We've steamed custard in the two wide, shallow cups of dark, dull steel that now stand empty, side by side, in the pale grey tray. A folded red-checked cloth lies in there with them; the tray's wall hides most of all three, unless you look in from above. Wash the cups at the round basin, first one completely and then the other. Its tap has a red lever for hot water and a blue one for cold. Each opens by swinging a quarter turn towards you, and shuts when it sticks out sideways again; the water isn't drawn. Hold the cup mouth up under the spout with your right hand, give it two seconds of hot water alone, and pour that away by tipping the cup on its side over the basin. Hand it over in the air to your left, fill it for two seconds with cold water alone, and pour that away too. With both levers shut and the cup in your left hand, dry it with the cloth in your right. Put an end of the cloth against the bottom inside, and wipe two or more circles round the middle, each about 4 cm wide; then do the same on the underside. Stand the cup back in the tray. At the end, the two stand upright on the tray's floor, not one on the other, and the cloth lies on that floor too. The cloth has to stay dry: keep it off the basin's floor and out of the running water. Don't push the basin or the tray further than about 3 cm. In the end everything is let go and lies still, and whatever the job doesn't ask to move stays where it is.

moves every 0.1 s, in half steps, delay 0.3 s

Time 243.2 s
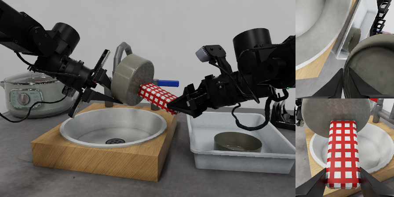C515 R515538380423537552557502582042 L486541387584553514546418535007

R487470460495504497490 L501506494
R484492454496504503490 L499508494
R489526459499502506490 L499508496
R499552470501502508490 L498506498
R512546486 L498506500
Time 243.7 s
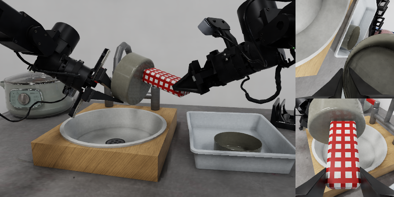C515 R516529377427544553558500581042 L487540386585552512545418535007

R519524495503500504490 L496506501
R514504500 L496504503
R504502497 L496506503
L496506501
L496504503
